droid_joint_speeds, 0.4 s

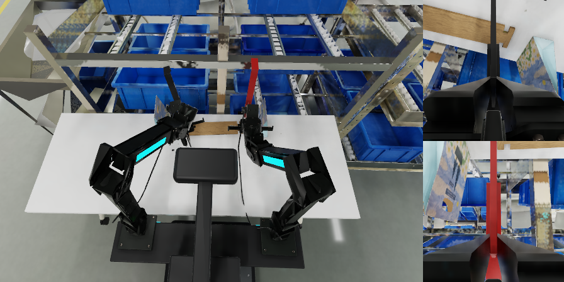R joints 22 94 37 30 20 8, 422 -152 185, 89 -1 -45, 1 100 0, 5. L joints -26 96 61 -22 -18 -39, 390 114 175, 59 6 -80, -25 96 -12, 5. Camera -115 -28 1004, 46 3 -89, 3 -100 -1

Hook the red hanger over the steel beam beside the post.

[0.00, 0.01, 0.00, 0.00, 0.00, 0.00, 1.00, 0.07, -0.01, -0.18, 0.44, 0.03, 0.48, 1.00]
